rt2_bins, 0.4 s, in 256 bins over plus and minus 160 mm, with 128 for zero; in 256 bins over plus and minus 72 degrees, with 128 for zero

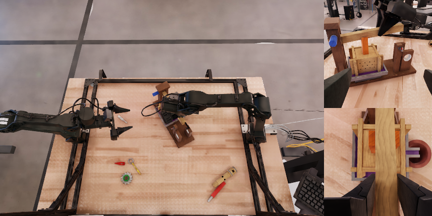R 97 -51 168, 35 19 -92, 49 -87 1, 20. L 45 172 198, 21 -95 -22, -98 -21 -1, 79. Camera -298 5 1043, 43 1 -90, 1 -100 -1

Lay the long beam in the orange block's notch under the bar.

0 129 128 125 131 123 128 234 128 128 128 128 128 128 2
